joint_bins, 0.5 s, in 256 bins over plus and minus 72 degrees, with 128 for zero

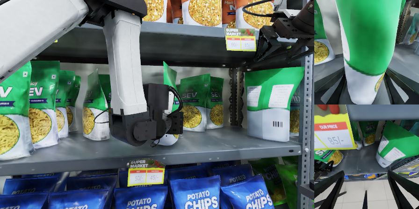R joints -15 31 51 -54 -10 -7, 203 -322 274, 83 -3 -55, -4 -100 0, 98. L joints -56 131 46 82 -34 0, 352 -49 86, 93 -36 -4, -37 -93 -3, 74. Camera -150 64 156, 99 -16 -3, -16 -99 0

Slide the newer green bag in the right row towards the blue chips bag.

128 128 128 128 128 128 255 145 117 108 134 131 126 179
